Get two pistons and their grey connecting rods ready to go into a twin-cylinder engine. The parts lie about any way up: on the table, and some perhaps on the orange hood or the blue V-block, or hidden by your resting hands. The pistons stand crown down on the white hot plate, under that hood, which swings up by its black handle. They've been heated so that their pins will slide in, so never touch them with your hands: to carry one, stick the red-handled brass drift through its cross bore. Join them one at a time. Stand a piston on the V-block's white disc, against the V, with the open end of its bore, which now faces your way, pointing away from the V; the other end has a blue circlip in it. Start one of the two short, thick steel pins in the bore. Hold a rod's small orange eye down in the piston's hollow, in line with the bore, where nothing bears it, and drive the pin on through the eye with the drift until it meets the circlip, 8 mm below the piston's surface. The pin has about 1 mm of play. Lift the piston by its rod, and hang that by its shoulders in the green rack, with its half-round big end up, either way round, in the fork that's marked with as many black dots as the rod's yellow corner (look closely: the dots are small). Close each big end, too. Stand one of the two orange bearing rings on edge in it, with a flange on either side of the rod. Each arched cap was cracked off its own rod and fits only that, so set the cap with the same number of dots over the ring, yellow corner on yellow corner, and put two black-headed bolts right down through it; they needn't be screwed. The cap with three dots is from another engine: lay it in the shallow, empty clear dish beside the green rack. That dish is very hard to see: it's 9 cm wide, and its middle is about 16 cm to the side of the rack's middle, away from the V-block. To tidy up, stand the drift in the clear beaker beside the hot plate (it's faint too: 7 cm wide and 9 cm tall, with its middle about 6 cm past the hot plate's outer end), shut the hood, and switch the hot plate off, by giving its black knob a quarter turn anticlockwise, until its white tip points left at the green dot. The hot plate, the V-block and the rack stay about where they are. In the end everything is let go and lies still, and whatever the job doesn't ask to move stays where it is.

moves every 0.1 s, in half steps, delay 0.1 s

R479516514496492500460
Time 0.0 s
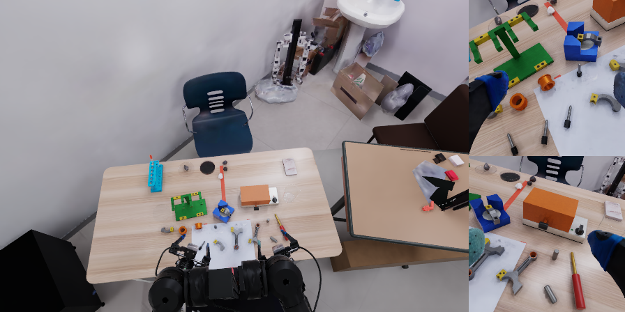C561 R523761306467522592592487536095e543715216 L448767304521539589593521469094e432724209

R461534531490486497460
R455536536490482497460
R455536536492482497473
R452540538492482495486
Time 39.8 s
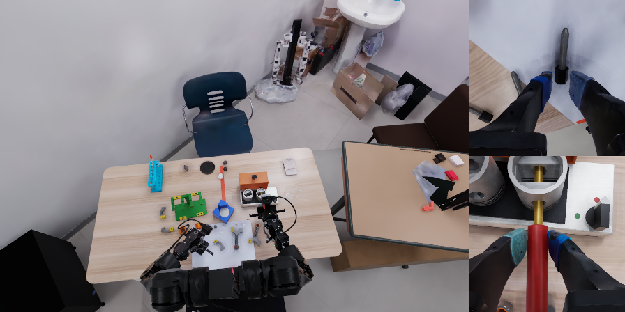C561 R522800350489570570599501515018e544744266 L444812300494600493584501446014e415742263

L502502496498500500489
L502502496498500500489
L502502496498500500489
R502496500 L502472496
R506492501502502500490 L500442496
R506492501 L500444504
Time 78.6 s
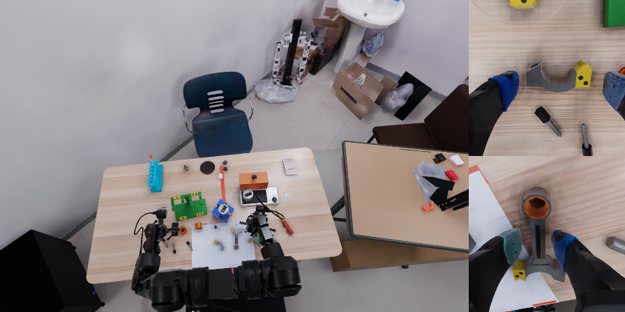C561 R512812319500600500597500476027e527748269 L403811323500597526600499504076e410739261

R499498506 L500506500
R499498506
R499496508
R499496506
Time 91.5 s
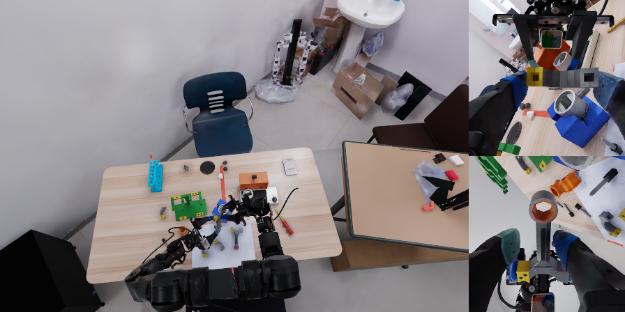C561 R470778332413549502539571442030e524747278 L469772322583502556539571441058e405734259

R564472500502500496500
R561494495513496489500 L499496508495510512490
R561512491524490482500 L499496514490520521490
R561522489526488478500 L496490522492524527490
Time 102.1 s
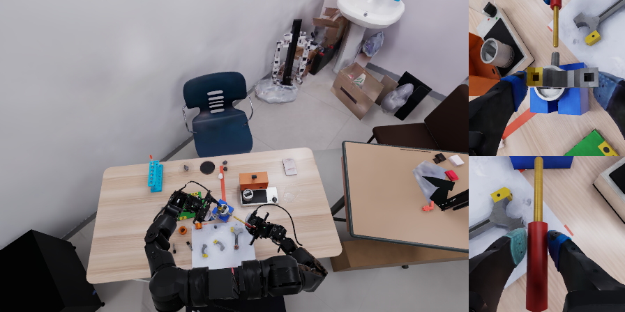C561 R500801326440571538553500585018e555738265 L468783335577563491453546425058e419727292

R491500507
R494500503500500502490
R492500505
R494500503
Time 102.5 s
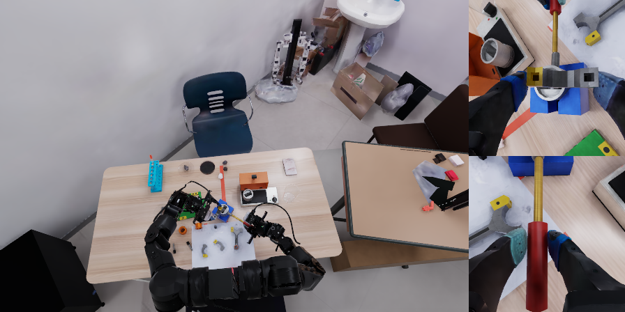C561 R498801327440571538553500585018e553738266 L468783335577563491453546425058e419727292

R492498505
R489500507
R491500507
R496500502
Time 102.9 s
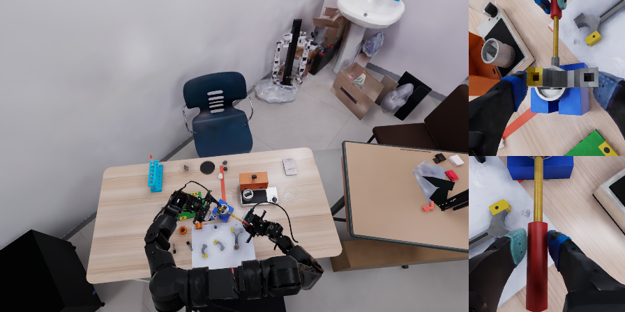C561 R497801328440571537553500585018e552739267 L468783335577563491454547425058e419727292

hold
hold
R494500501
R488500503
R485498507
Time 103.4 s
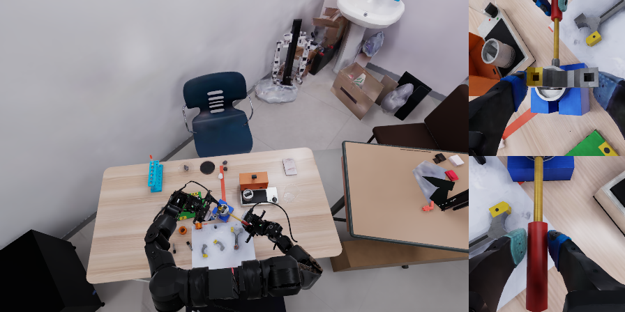C561 R496801328440571537553501585018e552740267 L468783335577563491454547425058e419727292

R485498511
R491498509
R491496509
R489498509
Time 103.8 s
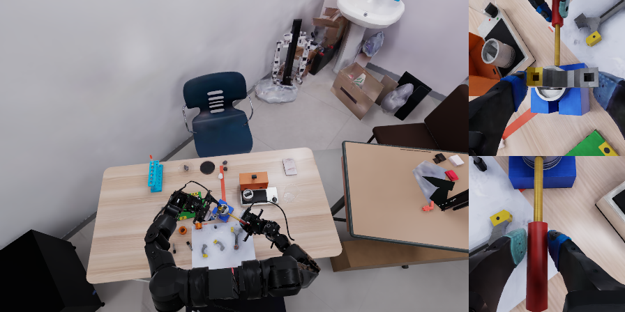C561 R494801330440571537553501585018e550740268 L468783335577563491454547425058e419727292

R491498507
R491498507
R489500509
R491498507
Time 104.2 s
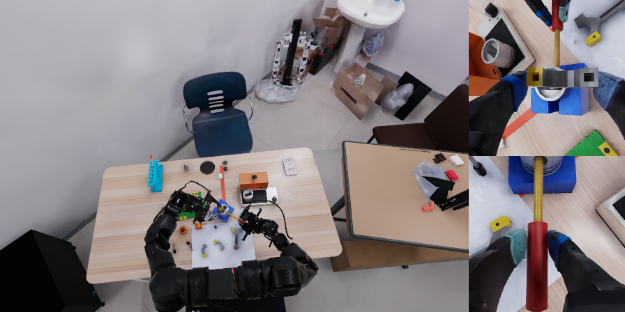C561 R492801331440571537553501585018e549741269 L468783335577563491454547425058e419727292

hold
hold
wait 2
R517498491
R536496481
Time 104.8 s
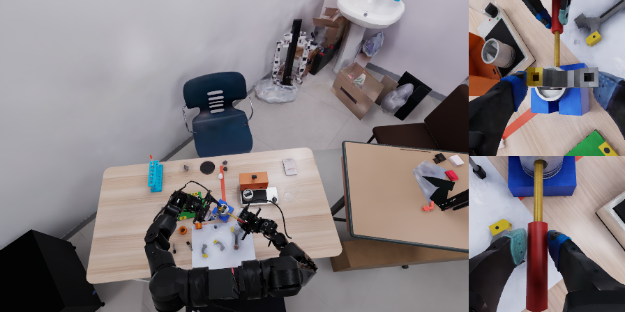C561 R492801331440571537553501585018e549741269 L468783335577563491454547425058e419727292

R554494477500508500490
R562494481500518498490
R553494495502528498490 L500490498
R544496502500532500490 L500478496500498502490
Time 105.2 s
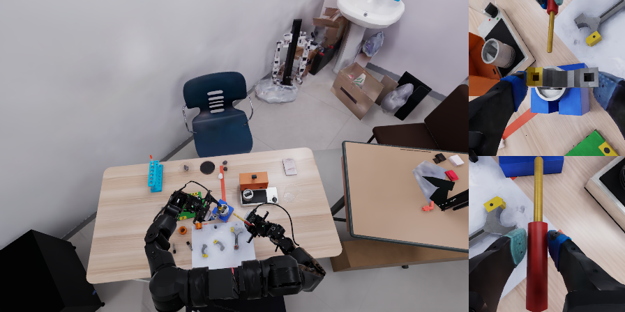C561 R501800328444571543561500580018e554738264 L468783335577563491454546425058e418727292

R538496505498534502490 L502460498
R539498507498536502490 L502446498
R538498507500536502490 L500446500503490494490
R538498505500534500490 L500448500505482490490
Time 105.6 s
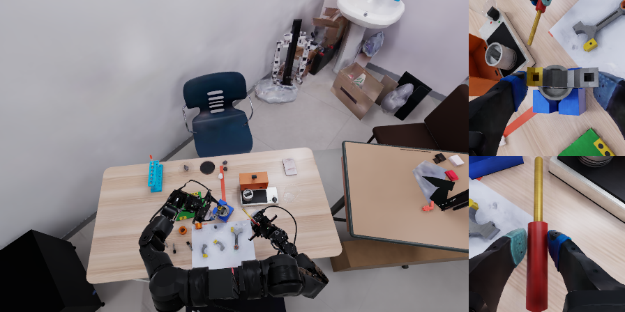C561 R509799330456570556579500562018e554738259 L468777334576564492455544422058e413726289

R536498507500534500490 L499458494503476484490
R533498511498532502490 L497464492503472484490
R513504517498518502490 L497466494504466482490
R498510526500506500490 L497466492504466482490
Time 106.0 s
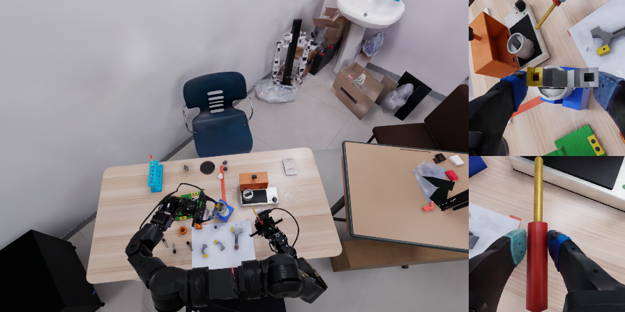C561 R515799332469570564591501542018e552739256 L466771334580559510476548416058e405724282

R494510524 L499464494504466480490e466492451
R499508516 L496462496504466480490e468482457
R499506506 L495466492503468484490
R502504500 L497466490503468484490
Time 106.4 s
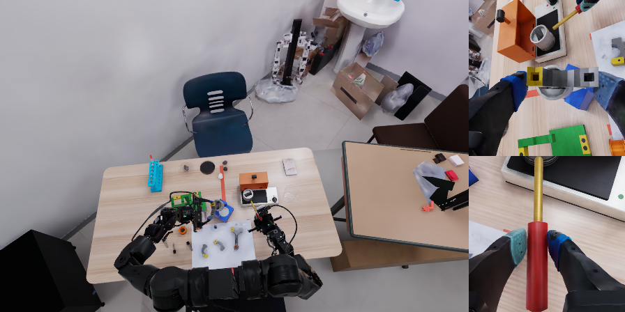C561 R514800337471569566592501540018e550741258 L464765333580550533504551414058e398723271

R500504496 L497466492502466482490
R500504496 L497464494502466482490
R500504496 L495468493499466484490
L495468492497466486490
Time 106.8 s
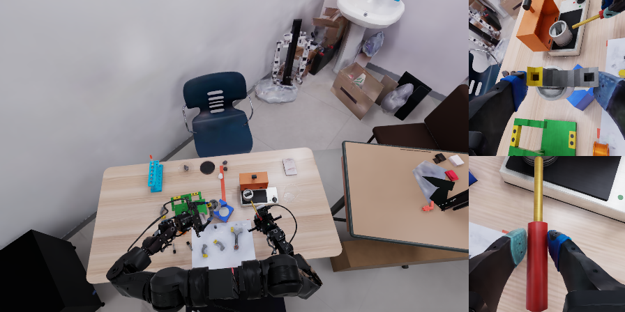C561 R514800337471569566592501540018e550741259 L462761332574543553530549418058e395721263

L493472489495466490490
L493474489493468489490
L491476489489468491490
L489476491487468493490
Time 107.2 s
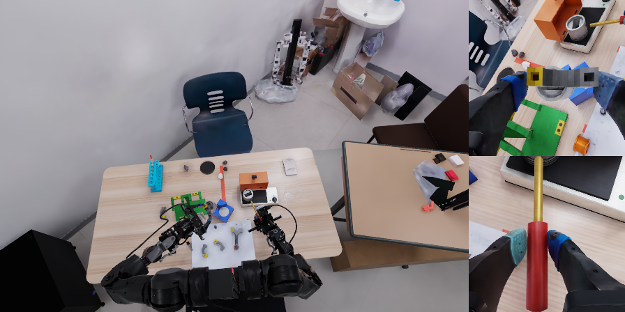C561 R514800337470570566592501540018e550741259 L459758330560543567554541426058e393719257

L491474491489468493490
L493474489489468491490
L495476490487468491490
L495476492487470491490
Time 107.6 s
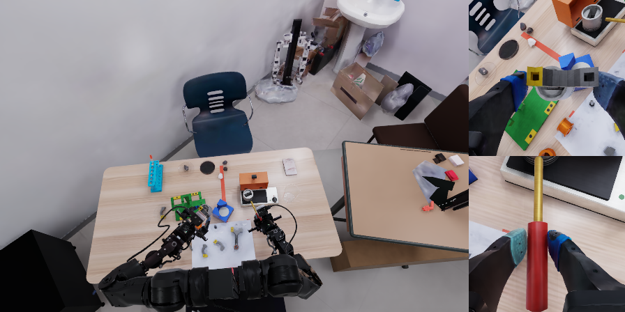C561 R514800337470570565592501540018e550741259 L456756328543551575573530438058e393718256

L495474493489470491490
L494474495491468491490
L494486499491468491490
L493494505493468489490
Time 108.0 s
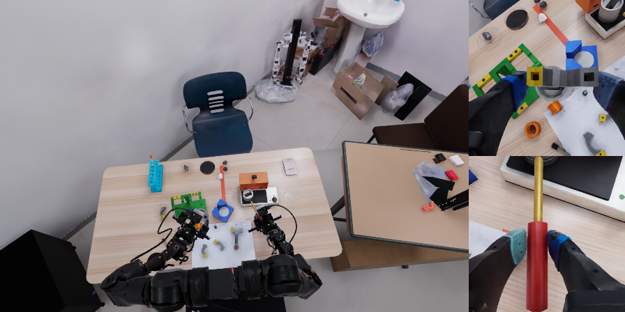C561 R514800337470570565592501540018e550741259 L452755326526559576587520455058e394721256

L487508515495466492490e532552499
L484522521493466491490e541560496
L480540526493464487490
L477550528493464489490
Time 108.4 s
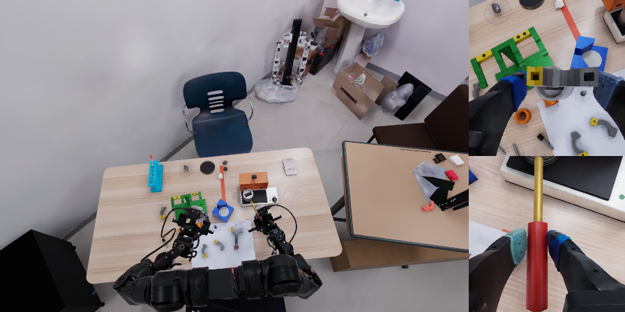C561 R514800337470570565592501540018e550741259 L450759328511564576596511476058e401730257

L479552532495464492490
L481554534495464492490e565556496
L483550537495466492490e573556494
L477552532493464489490
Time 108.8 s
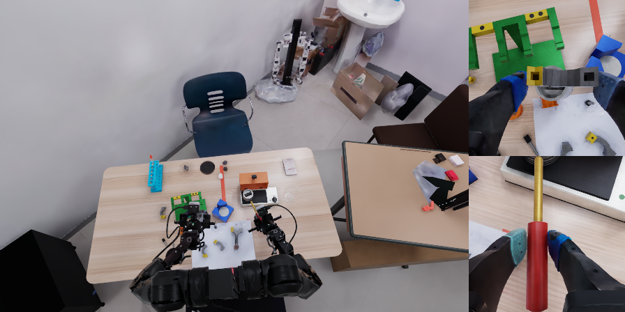C561 R514800337470570565592501540018e550741259 L446771334496569573600504501058e410739257

L477542536495470493490
L480524544500478496490
L489502539504488498490e545520508
L489494535504494498490e548520504
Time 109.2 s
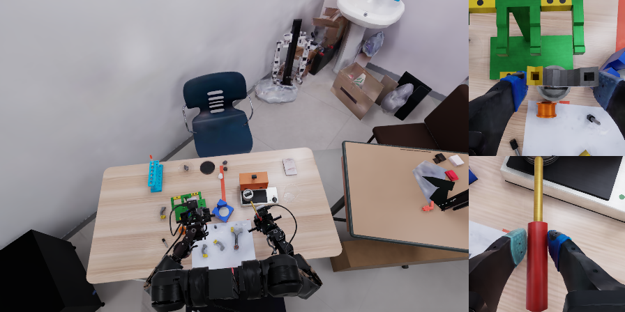C561 R514800337470570565592501540018e550741259 L443780340487573567598501518058e420745260

L491500531502494496490
L487504529502494500490
L492494525
L496486526506498501490e532508505
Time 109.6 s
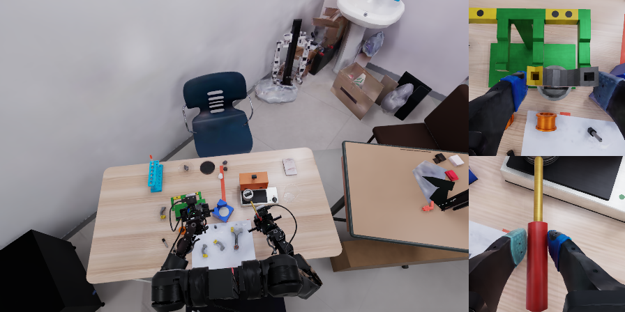C561 R514800337470570565592501540018e550741259 L441782345485574566598500522058e426747261

L498488526e538510503
L496494520
L494496518
L494490522
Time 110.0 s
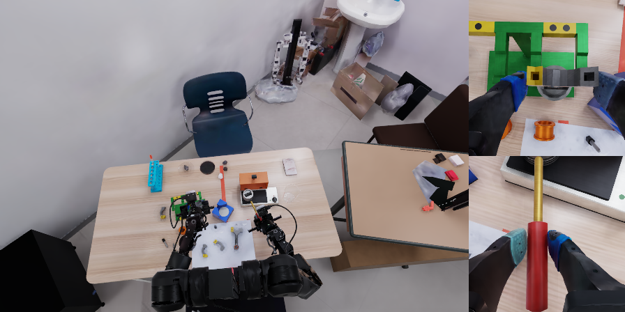C561 R514800337470570565592501540018e550741259 L441782348485574566598500522058e431748262

L498486526e519502512
L498488520e522504506
L499490512
L497490508
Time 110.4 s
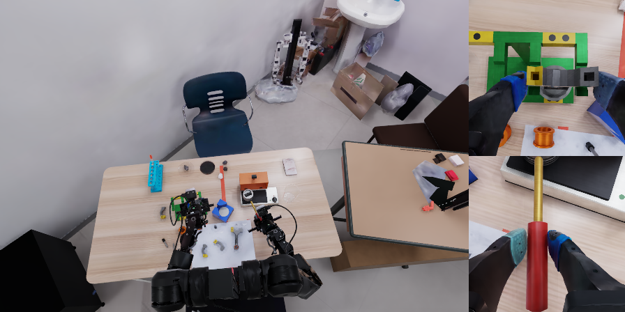C561 R514800337470570565592501540018e550741259 L440781350485573566598500522058e433748264

L499490508
L499490508
L497490508
L497492506
L500494504
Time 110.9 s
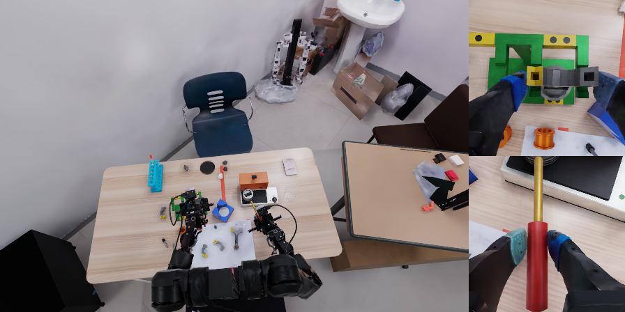C561 R514800337470570565592501540018e550741259 L440781351485573567598500522058e433748264

L500494504
L502494504
L502496502
hold
hold
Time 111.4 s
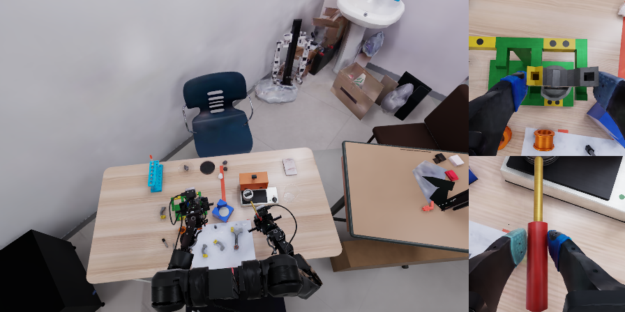C561 R514800337470570565592501540018e550741259 L440780351485572567598500522058e433748264

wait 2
R495500514500502498490 L500510496
R490500527 L499522494
R483496535 L501526492496502498490
R485496537 L501524492
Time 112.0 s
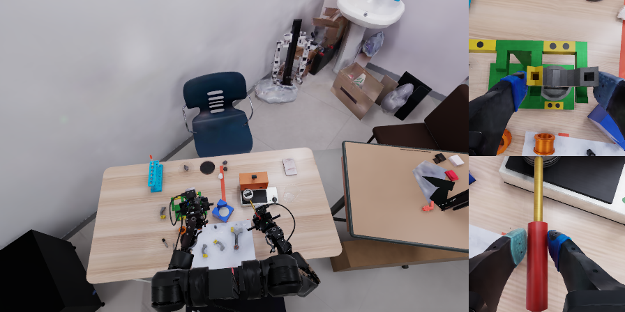C561 R513801340471571565592501540018e548742261 L440781352485571569598500522058e433748264

R490498521 L498512496
R490498517 L496510496
R490500519 L498510496
R488498521 L498510496
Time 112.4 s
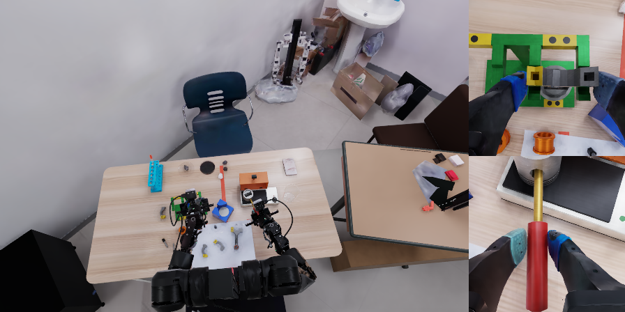C561 R511801344472570566592500539018e546743264 L440783351486572568598499521058e433748263

R493498513 L498510496
R493498511 L500508496
R493498513 L500506496
R491498515 L500506496
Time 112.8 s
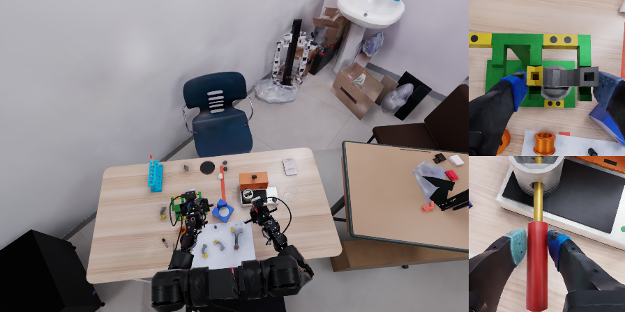C561 R510801347472570566592500539018e544744267 L440783351486572568598499521058e433748263

R491498515 L500506496
R493498513
R495498510
R496498504
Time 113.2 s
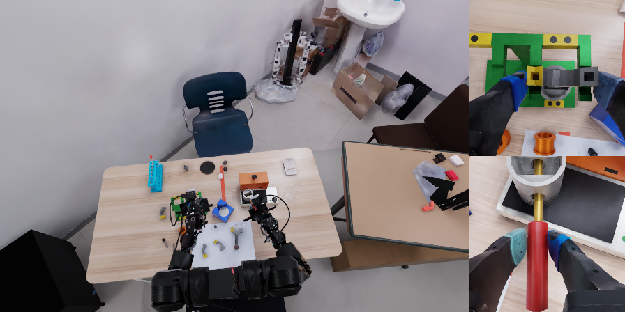C561 R509801349472570566592500539018e543744269 L440783351486572568598499521058e433748263

R496498502
R496498502
R496498502
R496498502
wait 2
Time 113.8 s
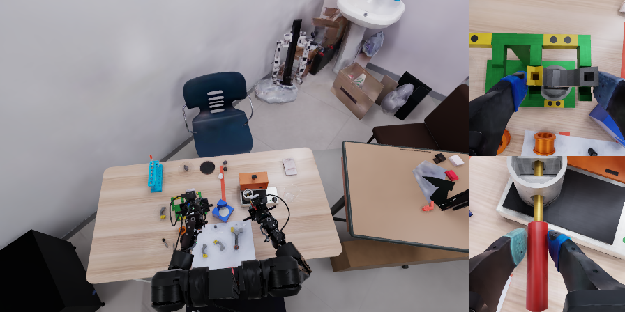C561 R509801349472570566592500539018e543744269 L440783351486572568598499521058e433748263

hold
hold
L500500500500500500514
L500500500500500500512
L500500500500500500510
